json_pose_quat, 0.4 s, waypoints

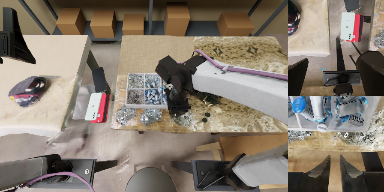R 210 -120 61, 0 -2 -100, 6 -100 2, 16. L 279 339 317, 47 -1 -88, -2 -100 0, 87. Camera 50 -3 571, 43 1 -90, 1 -100 -1
{"right": {"position": [0.210, -0.120, 0.061], "rotation": [0.010, 1.000, 0.029, 0.001], "gripper": 0.016}, "left": {"position": [0.279, 0.339, 0.317], "rotation": [0.005, 0.970, -0.010, 0.244], "gripper": 0.087}}

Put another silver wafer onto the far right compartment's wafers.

{"right": {"position": [0.201, -0.119, 0.010], "rotation": [0.011, 0.999, 0.045, 0.009]}}
